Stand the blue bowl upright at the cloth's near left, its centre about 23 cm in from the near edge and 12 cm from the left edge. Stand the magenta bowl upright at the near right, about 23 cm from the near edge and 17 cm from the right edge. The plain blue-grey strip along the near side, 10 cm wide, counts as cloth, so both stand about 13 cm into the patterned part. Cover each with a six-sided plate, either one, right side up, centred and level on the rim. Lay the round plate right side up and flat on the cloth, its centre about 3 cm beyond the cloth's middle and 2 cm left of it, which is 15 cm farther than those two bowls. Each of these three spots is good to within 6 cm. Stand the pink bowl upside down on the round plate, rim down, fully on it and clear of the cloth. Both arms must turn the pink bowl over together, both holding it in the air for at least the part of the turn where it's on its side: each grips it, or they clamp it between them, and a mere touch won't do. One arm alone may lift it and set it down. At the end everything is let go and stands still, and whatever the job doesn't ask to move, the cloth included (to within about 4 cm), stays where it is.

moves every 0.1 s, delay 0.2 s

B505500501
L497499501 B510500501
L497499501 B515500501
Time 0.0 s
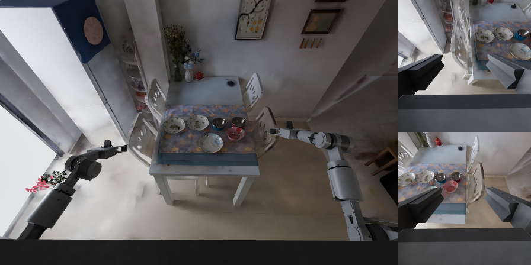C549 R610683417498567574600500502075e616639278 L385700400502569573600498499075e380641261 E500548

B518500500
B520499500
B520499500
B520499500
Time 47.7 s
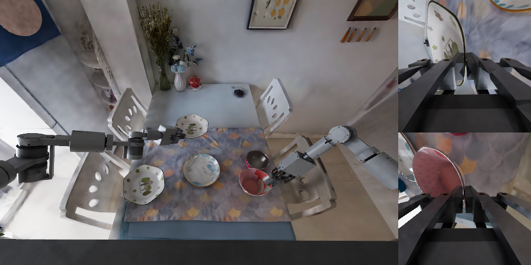C549 R579686336456589489589542485004e660618285 L475688408541571557458570442004e374601328 E500548

R450491467500496500497
R447508465501495500497e463524496
R446513464500495500497e459525493
R445514464500496500497
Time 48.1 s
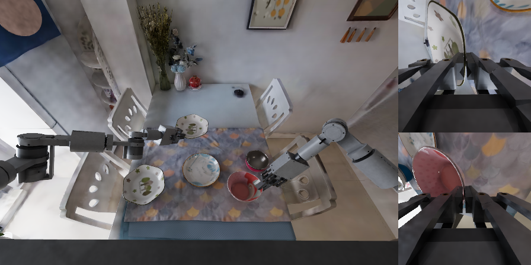C549 R559681323457589487590542491004e651623288 L475688408541571557458570442004e374601328 E500548

R445514464500496501497
R445513464500496501497
R447513465500496500497
R449514466500496500497
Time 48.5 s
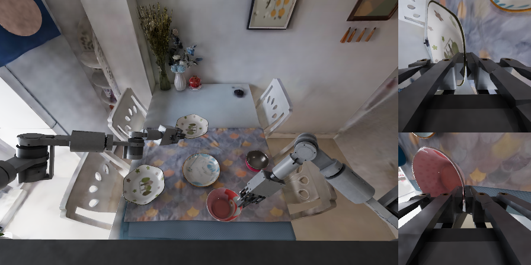C549 R536688308458589484591542496004e634631284 L475688408541571557458570442004e374601328 E500548

R460513474500497500497
R470512481500497500497e473507488
R484509490e484505490
R493504495
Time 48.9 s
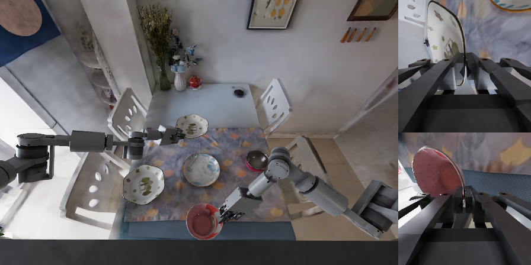C549 R518694297459589483591542500004e621636282 L475688408541571557458570442004e374601328 E500548

R498502498
hold
hold
hold
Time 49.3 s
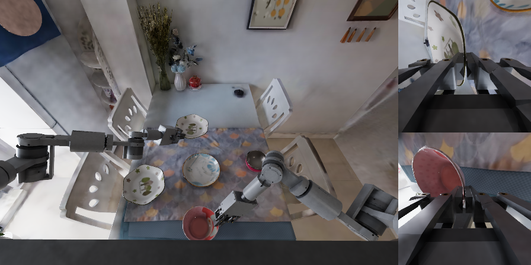C549 R516695295459589482591542500004e617637280 L475688408541571557458570442004e374601328 E500548

R501502500
R501504500500500499497
R502508500500500497497
R502511501500500496497
R502511501500500496497
R502509500500500497497
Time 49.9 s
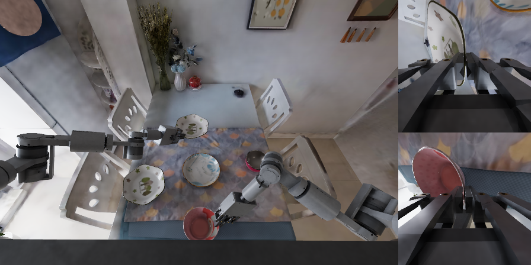C549 R517699295462591482592538501004e616637280 L475688408541571557458570442004e374601328 E500548

R501505500
R500502500
R500501500500501500537
R500501500500501499537
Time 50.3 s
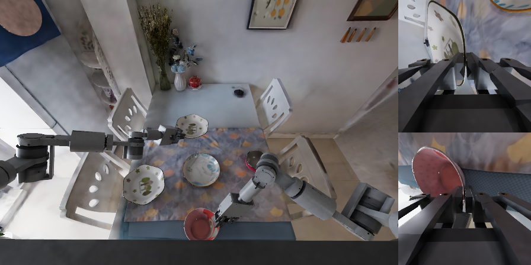C549 R517701295464592482593536501004e615637280 L475688408541571557458570442004e374601328 E500548

R500500500500500499530
R501500500500500500510
hold
hold
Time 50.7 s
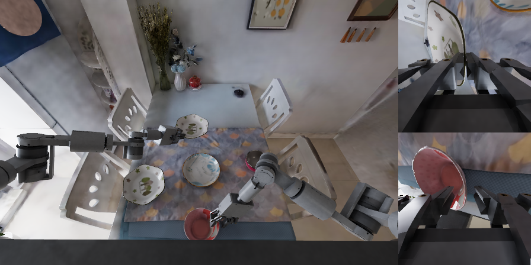C549 R517701295464592482593536501039e614637281 L475688408541571557458570442004e374601328 E500548

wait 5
R501495501
R503490502
R507482503
R510476505
R515481512501501499500
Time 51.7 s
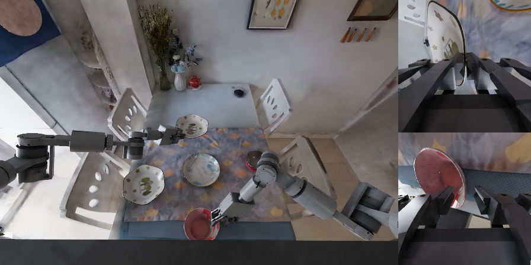C549 R519697296465592482593536501039e616636282 L475688408541571557458570442004e374601328 E500548

R520487519
R528493530501502497500
R536498538502503495500
R541499544503503495500
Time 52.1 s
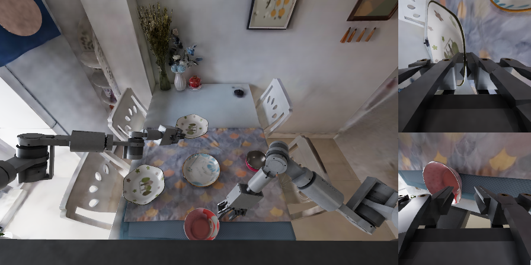C549 R527690304466593484594534500039e620634287 L475688408541571557458570442004e374601328 E500548

R543499547503504495500e519490513
R544498548503504495500e517490513
R544498548503504495500
R545499548502504495500
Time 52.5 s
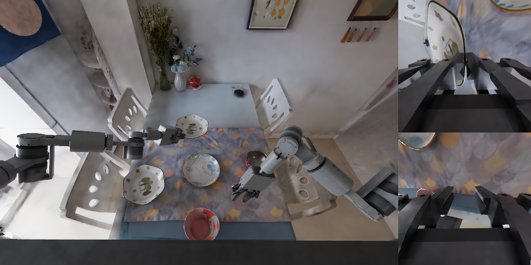C549 R546690323473596490596527496039e628629294 L475688408541571557458570442004e374601328 E500548

R544499547502504495500
R544498548503504495500
R544498548503504495500
R544498548503504494500
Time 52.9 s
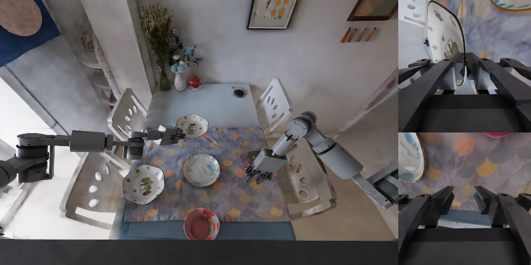C549 R565690344480598494598520491039e636623301 L475688408541571557458570442004e374601328 E500548

R544498548503504494500
R541498545502504495500
R537498541502503496500e502489513
R527498530502502497500e500494508
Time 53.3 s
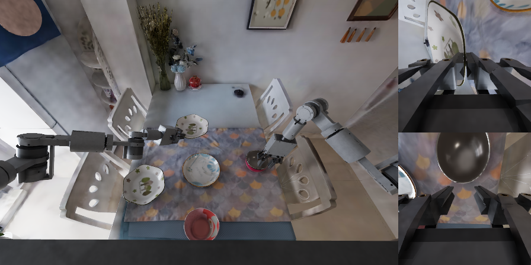C549 R583689364488599499598512486039e640617308 L475688408541571557458570442004e374601328 E500548

R517499519501502498500
R508499509
R502499503
hold
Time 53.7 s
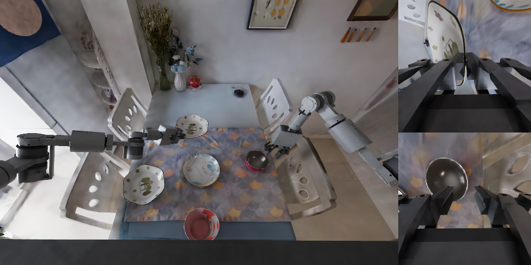C549 R592689374491600501598509484039e640615311 L475688408541571557458570442004e374601328 E500548

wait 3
R500504500
R500508501
R501517501
R501525501
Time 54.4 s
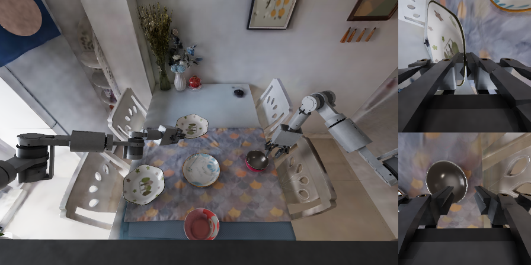C549 R592690374491600501598509484039e640615311 L475688408541571557458570442004e374601328 E500548

R501528501
R501529501
R501522501
R500515500
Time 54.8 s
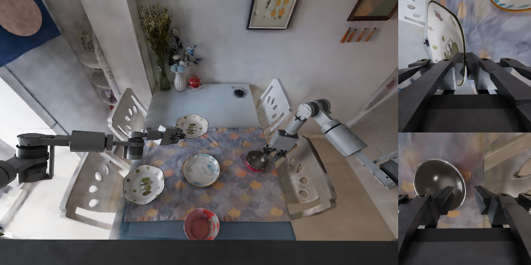C549 R593702375491600501598509484039e639617309 L475688408541571557458570442004e374601328 E500548

R500508500
R499502500
R500500500500500500461
R501500500500500500461
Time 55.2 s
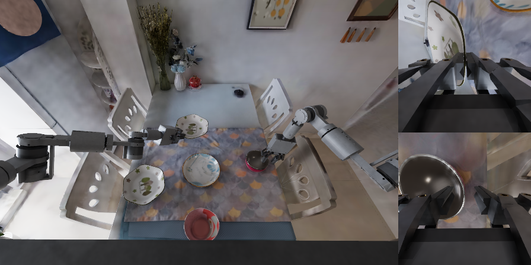C549 R593706375491600501598509484039e637618309 L475688408541571557458570442004e374601328 E500548

R500500500500500500474
R500500500500500500494
hold
hold
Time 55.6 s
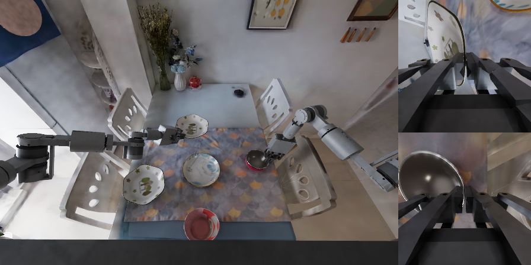C549 R592706375491600501598510485005e637618309 L475688408541571557458570442004e374601328 E500548

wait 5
R500495500
R499490500
R497481489
R495474479
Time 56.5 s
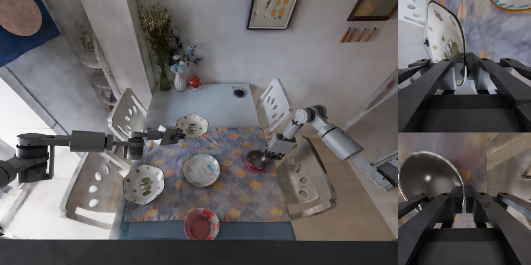C549 R593705374491600500598509484005e639618308 L475688408541571557458570442004e374601328 E500548

R490479464
R487487451
R485495443
R484502439
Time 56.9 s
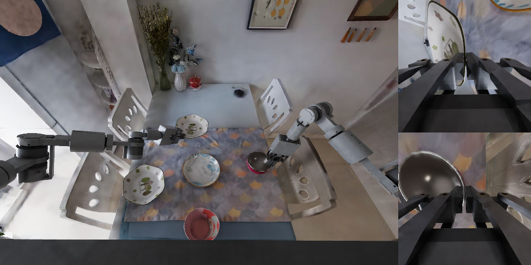C549 R589696360491600501598509483005e643620301 L475688408541571557458570442004e374601328 E500548

R488508448e501516465
R490511459e499514469
R493509475
R497507487
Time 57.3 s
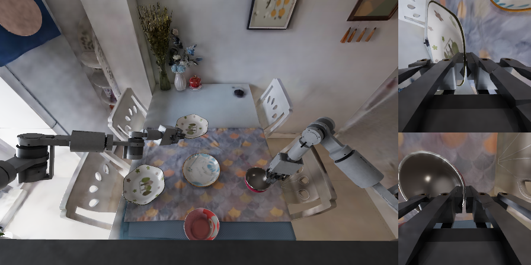C549 R583698338491600501598509483005e645626290 L475688408541571557458570442004e374601328 E500548

R499503495
R499501499
hold
hold
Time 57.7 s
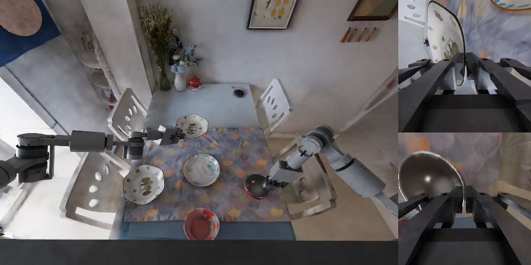C549 R582700335491600501598509484005e645627285 L475688408541571557458570442004e374601328 E500548

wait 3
R500502500
R500504500501500501496
R500508500
R500511500501500502496
R499511500
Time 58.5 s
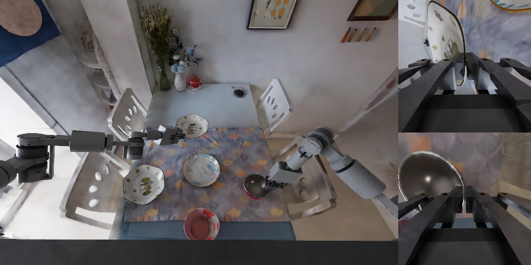C549 R582702335490599502598510484005e645628284 L475688408541571557458570442004e374601328 E500548

R500511499501500501496
R500507500
R500503500
R500501500500500501532
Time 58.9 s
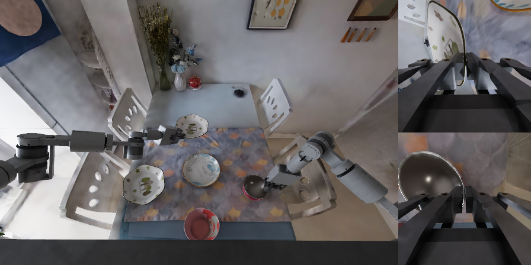C549 R582706335488599503598512484005e646628281 L475688408541571557458570442004e374601328 E500548

R500500500500500501532
R500500500500500500526
R500500500500499500507
hold
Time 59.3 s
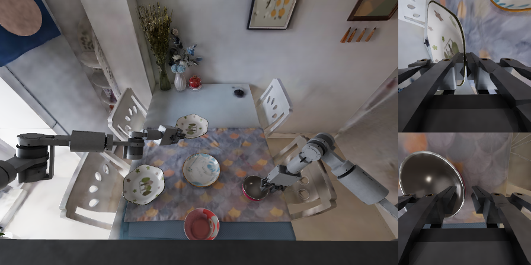C549 R581706335487599504598513484035e647628281 L475688408541571557458570442004e374601328 E500548

hold
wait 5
R501495499 L500494499
R501490500 L500489499
R502481500 L508478493501502500496
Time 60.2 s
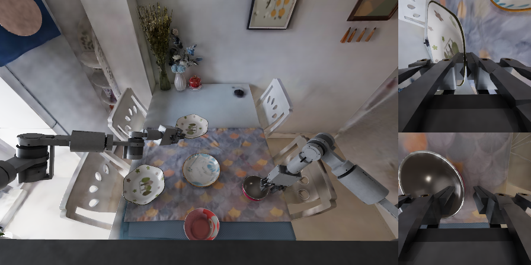C549 R582706335487599503598513484035e647628281 L475688408541571556458570442004e373600329 E500548

R503473499 L516469486501503500496
R503475499 L528475475500504500496
R502480500 L537484467500506501496
R499475496498504502500 L544492460501507501496
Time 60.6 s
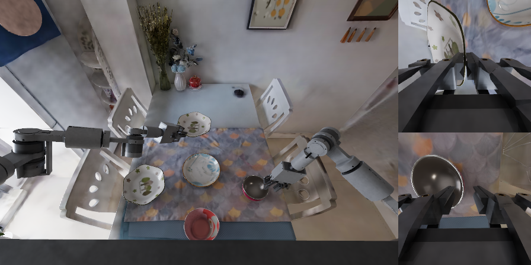C549 R583697334487599503598513485035e648626283 L481678402543571556456570444004e375598331 E500548

R497469492496506503500 L547497457501507500496
R493473483492512508533 L549500455500508500496
R488478476488518512533 L548501456500508500496
R486488468484522515523e496510469 L548499456501508500496e533514490
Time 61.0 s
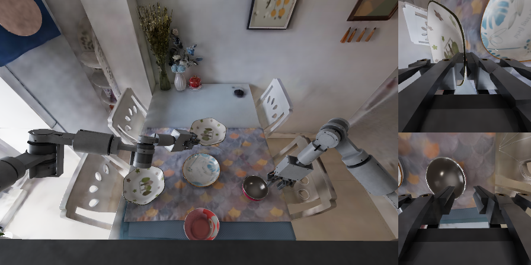C549 R581685331481598499595518473045e648626282 L501676384548571551449570450004e385600330 E500548

R483496464481525517506e496513455 L548499455501507500496e535514489
R483500461481526518500 L549500454500507500496
R484500462482526518500 L549499455500508500496
R484500462481526517500 L543499461500507500496
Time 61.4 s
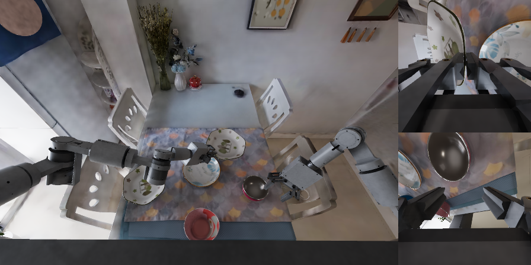C549 R574681317454588486572528436068e647629267 L522676365553571546444570456004e399605327 E500548

R483499463481525517500 L536499467501506500496
R483499463481526518500 L524499478501504500496
R484500462480526518500 L513499487
R487500466482523515500 L506499494
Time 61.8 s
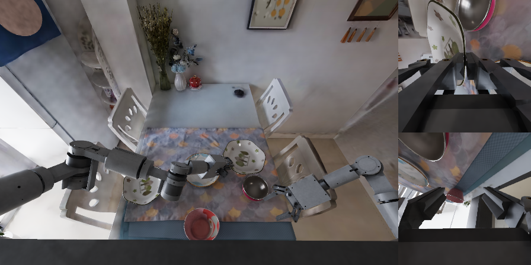C549 R567681301427568488534520408068e643630240 L537676350558571541440571462004e411606324 E500548

R488499472485520513500 L502500499
R492500482491513509500
R495500490495507505500
R498500495497503502500
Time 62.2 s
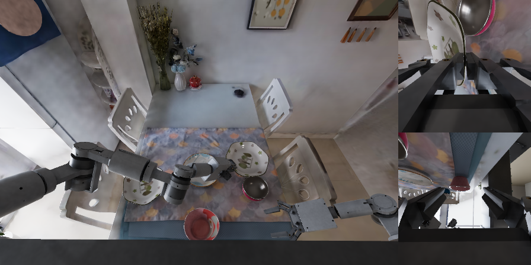C549 R562681289413550498503502400068e636627219 L538676349557571542440571462004e413606323 E500548

R499499498
hold
hold
hold
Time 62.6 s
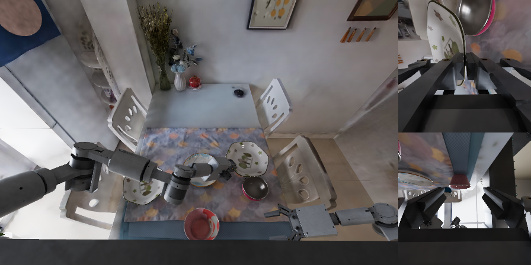C549 R561680289412548499501500400068e634626216 L538676349557571542440571462004e414606322 E500548

hold
L502502496
L503505492
L507510483
L510515477
L513518471
L514519469
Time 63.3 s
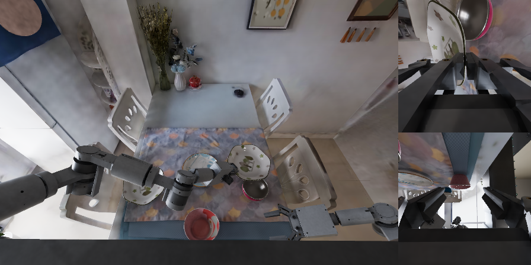C549 R561680289412548499501500400068e634626216 L541680343558570542440571463004e417609318 E500548

L514519468500501501496
L513519469
L510515477
L507512483
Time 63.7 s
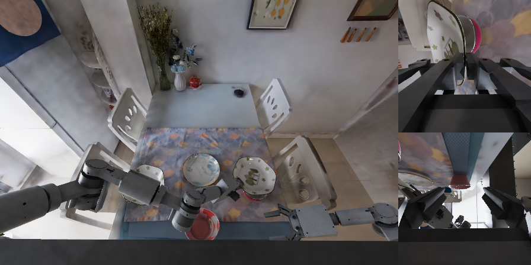C549 R561680289412548499501500400068e634626216 L547688330557571541439570463004e423614310 E500548

L504511491
L502510497e505499498
L500510499e504498500
L500509500
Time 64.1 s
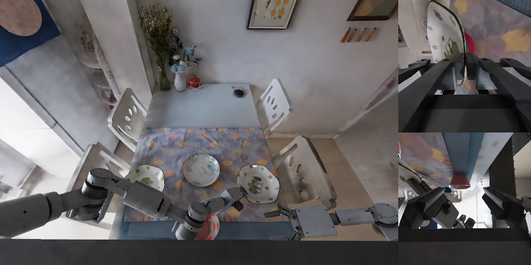C549 R561680289412548499501500400068e634626216 L549693325557571541440570463004e426616305 E500548

L500505500
L500502500
L500501500501500500518
L500500500501500500518
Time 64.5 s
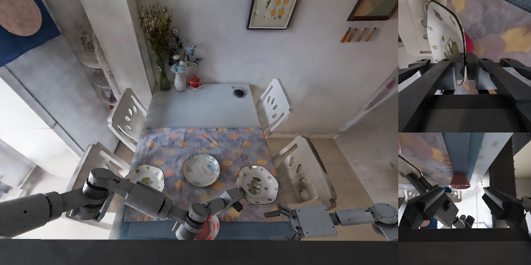C549 R561680289412548499501500400068e634626216 L549695326557571541440571463004e427615305 E500548

L499500500500500500515
hold
hold
hold
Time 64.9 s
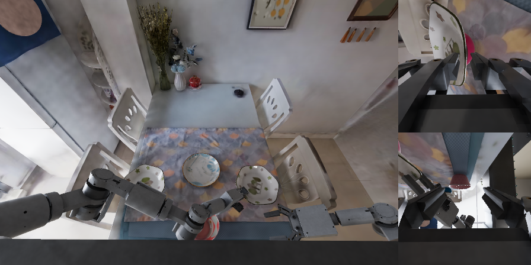C549 R561680289412548499501500400068e634626216 L550695326558570542440571464020e427615305 E500548

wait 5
L497497498
L495493496
L489487492
L484481489
L487483493
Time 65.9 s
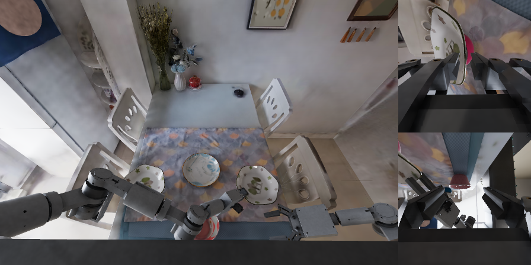C549 R561680289412548499501500400068e634626216 L548692323558570541440571464020e425616306 E500548

L491487496
L493484498497497500500
L495481498495494500500
L490483497489487499500
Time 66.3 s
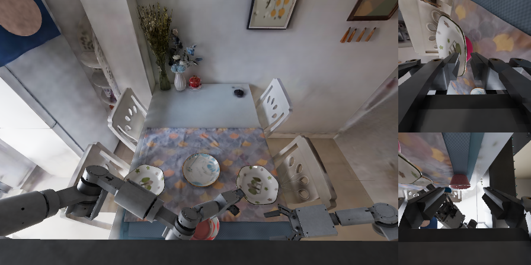C549 R561680289412548499501500400068e634626216 L543685320557571541441570461020e422616308 E500548

L486486495483481497500
L482493494479477497500e500503495
L480500492477474497500e500504494
L480501492476474497500
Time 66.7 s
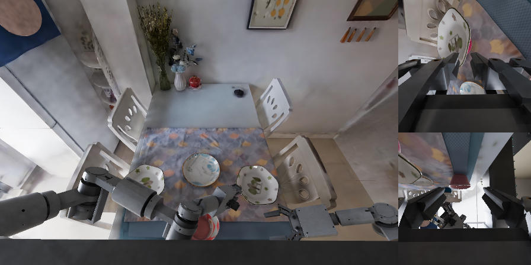C549 R561680289412548499501500400068e634626216 L537679319549579538458559431020e422617306 E500548

L479501491476474497500
R495500501 L479501491476474497500
R490500502 L479501491476474496500
R479500504 L479501491476474496500e487505499
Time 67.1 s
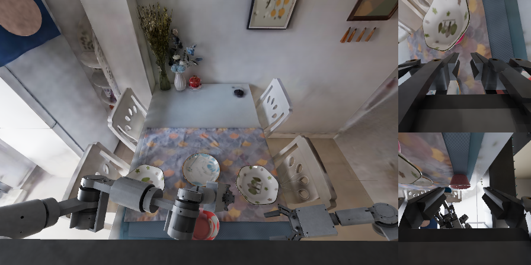C549 R561681289413548499501500400068e633627216 L528680316540588525494530405020e420620303 E500548

R469500506 L479502491476474497500e486503503
R461500508 L479501493476474497500
R456500509 L480500493476474497500
R455499509 L479501491476474497500
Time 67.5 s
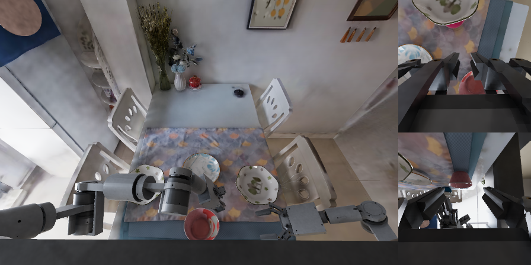C549 R548681291413549499501499400068e626629218 L519680312539592507535492407020e414624300 E500548

R455499508 L479501492476474496500e474509495
R461499507 L479501491476474496500e471508496
R467499507 L479501493476474497500
R479499504 L480501492476474497500
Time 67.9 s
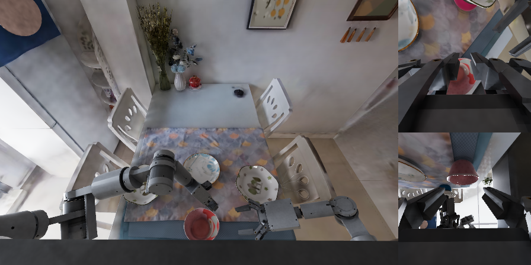C549 R530681295412548499501500400068e617632221 L510680308544589490567460437020e405629294 E500548

R489499502 L479501492476474497500
R496500501 L479501492476473497540e469510477
L480501491476473496540e467509474
L479502492476474496535
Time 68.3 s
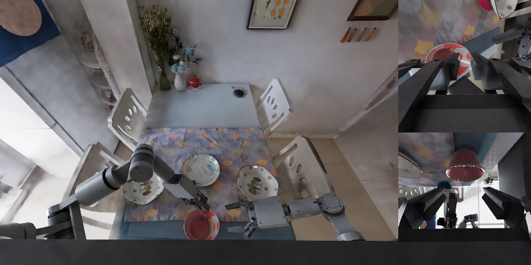C549 R524680296412548499501500400068e613633223 L502680305555581478580442488032e394634284 E500548

Re509499500 L479501492476474497515
Re510499500 L479501492476474497505
L479501492476474496500
L479501492476473496500e477501455
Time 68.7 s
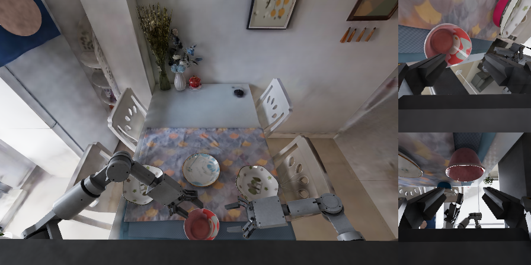C549 R524680296413549499501500400068e614633223 L493680301569569476571443541066e383637269 E500548

L479501492476473497500e478498454
L479501492476474497500
L479501492476474496500
L480501492477474496500
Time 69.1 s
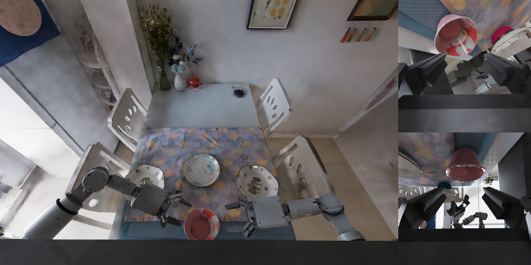C549 R524680296413548499501500400068e614633223 L484680299580557484542464583066e376637249 E500548

L481501492477475497500
Re507499500 L485501493482481497500e489488466
Re507499500 L489501495487486498500e485489477
L493501497493492500500
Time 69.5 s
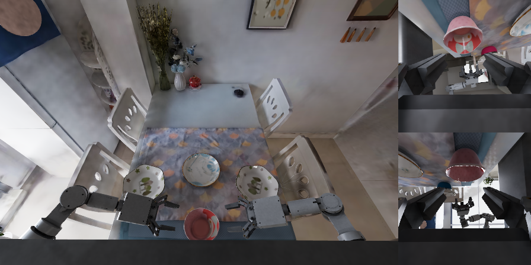C549 R523680296412548499501500400068e615633223 L477680296587549497507494600066e373634230 E500548

L497500498498497500500
L499500500
Le493499503
Le493499504
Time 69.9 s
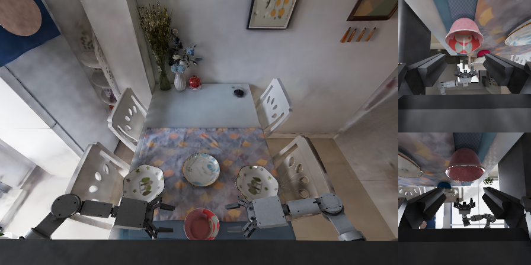C549 R524680296413548499501500400068e616633223 L475680295587549500500500600066e370632225 E500548

hold
hold
hold
R500507500e500506499 L500507500e497507502
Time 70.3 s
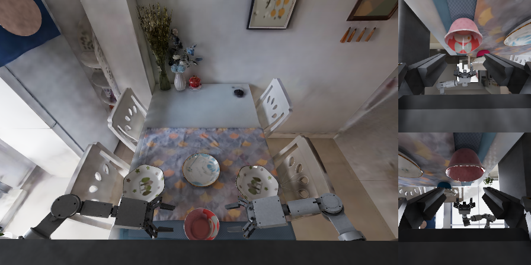C549 R524680296413548499501500400068e616634224 L475680296587549501499500600066e369633226 E500548

R500514500e500513499 L500514500e498514501
R500518499e500517499 L500518500e499518501
R500517500e500517499 L500518500e499518501
R500511500e500511499 L500511500e500512501
R500506500e500505499 L500505500e500506501
